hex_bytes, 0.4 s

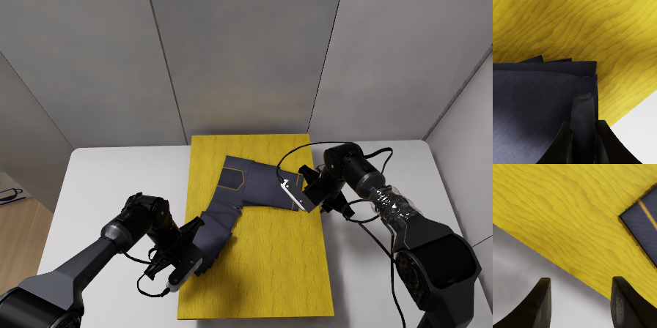R 183 800 378, -5 100 2, -63 -5 77, 33. L -140 808 236, 20 97 -14, -63 2 -77, 12. Camera 941, 0 85 53, 100 0 0

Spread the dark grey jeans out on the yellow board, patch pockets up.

800800800800800800AC07FC804801800800800FFF
